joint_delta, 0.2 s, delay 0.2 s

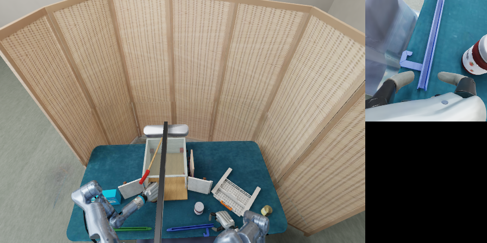R joints 32 -99 -48 -79 -67 105 12, 204 -224 51, -9 60 -79, 95 29 12, 36, tips 7 99 118, -1 128 143, -13 85 74, -31 81 76, -47 82 64. L joints -63 -77 15 -114 58 72 83, 366 143 142, 45 24 -86, 48 -88 1, 65, tips -13 81 127, 0 136 149, 13 71 73, 29 75 69, 47 77 66. Camera -111 -37 1283, 69 -1 -73, 0 -100 1

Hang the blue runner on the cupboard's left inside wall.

R500499500501500498501499 L501501500501502506502456i500500500l500500500
